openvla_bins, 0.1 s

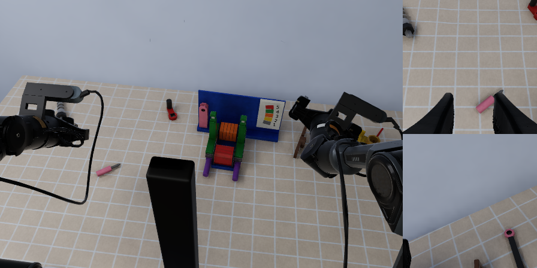R 282 -50 866, 28 -41 87, 87 48 -6, 99. L -273 -11 766, 9 -6 99, 99 9 -8, 27. Camera 766, 0 -67 -74

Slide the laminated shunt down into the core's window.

144 140 130 124 144 129 253 128 128 128 128 128 128 72
